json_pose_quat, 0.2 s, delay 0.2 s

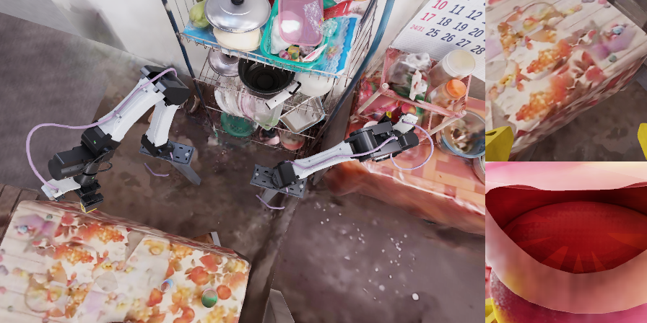R 391 -641 -190, 95 -18 -25, -19 -98 0, 71. L -259 381 12, -67 39 -64, 51 86 0, 93. Camera -212 -145 868, 23 7 -97, 27 -96 0
{"right": {"position": [0.391, -0.641, -0.190], "rotation": [0.056, 0.787, -0.075, 0.610], "gripper": 0.071}, "left": {"position": [-0.259, 0.381, 0.012], "rotation": [0.412, -0.237, -0.873, -0.111], "gripper": 0.093}}

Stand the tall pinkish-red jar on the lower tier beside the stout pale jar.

{"right": {"position": [0.423, -0.641, -0.184], "rotation": [0.064, 0.743, -0.054, 0.664], "gripper": 0.030}, "left": {"gripper": 0.094}}
